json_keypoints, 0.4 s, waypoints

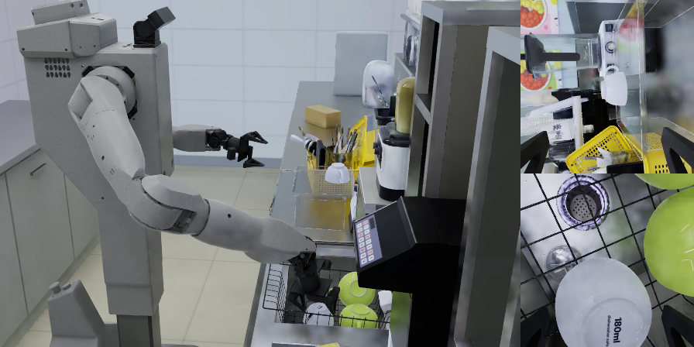R 615 -314 2, 26 18 -95, 89 -43 16, 89. L 418 374 232, 89 -42 -14, -13 5 -99, 89. Base. Head 0 55. Camera 543 -1714 915, -6 94 -34, 100 6 0
{"right": {"points": [584.4, -336.3, 116.2, 566.9, -290.6, -6.2, 663.5, -337.9, 10.8]}, "left": {"points": [310.7, 424.8, 248.8, 411.0, 376.8, 178.0, 425.0, 370.8, 286.1]}, "base": [0.0, 0.0, 0.000], "head": [0.000, 0.957]}

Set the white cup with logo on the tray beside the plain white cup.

{"right": {"points": [585.2, -335.2, 112.8, 567.2, -289.4, -9.7, 664.7, -337.1, 7.4]}, "left": {"points": [310.6, 424.7, 248.6, 411.0, 376.8, 177.7, 425.0, 370.9, 286.4]}, "base": [0.0, 0.0, -0.001]}
